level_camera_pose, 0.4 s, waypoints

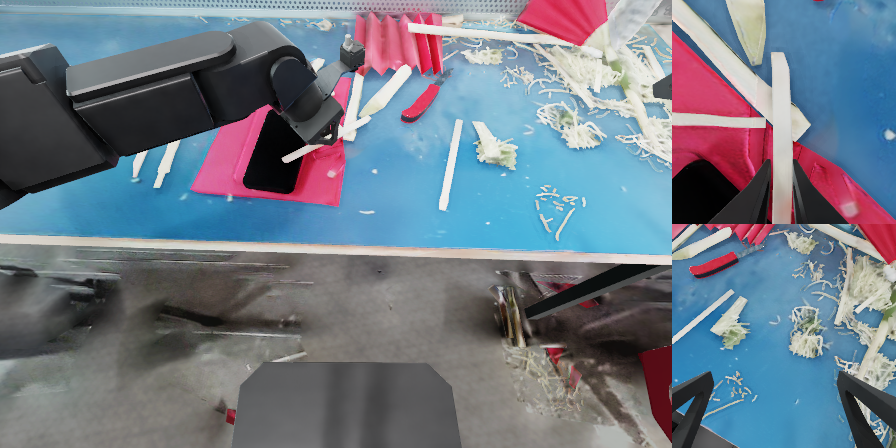R 391 200 299, -27 77 59, 91 -1 42, 99. L -14 352 368, 35 90 26, 59 0 -81, 16. Base. Camera 373, 0 87 50, 100 0 0
R598550325473577559591499542099 L497588342535590526559500419016 B500500500

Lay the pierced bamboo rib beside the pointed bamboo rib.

R598550325473577558591500542099 L496587342534591525559500419000
